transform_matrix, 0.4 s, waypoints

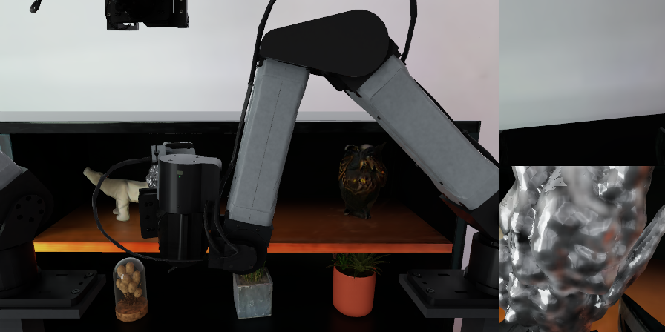R 157 132 314, 96 27 1, 27 -96 2, 53. L 307 173 608, 97 -13 -22, -13 -99 2, 98. Camera -415 5 494, 98 0 -22, 0 -100 0
right matrix: -0.018 0.271 0.962 0.157 0.011 -0.962 0.271 0.132 1.000 0.016 0.015 0.314; gripper: 0.053
left matrix: 0.219 -0.134 0.966 0.307 -0.011 -0.991 -0.135 0.173 0.976 0.019 -0.218 0.608; gripper: 0.098

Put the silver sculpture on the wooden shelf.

right matrix: -0.029 -0.016 0.999 0.275 -0.045 -0.999 -0.017 0.058 0.999 -0.046 0.028 0.311; gripper: 0.013
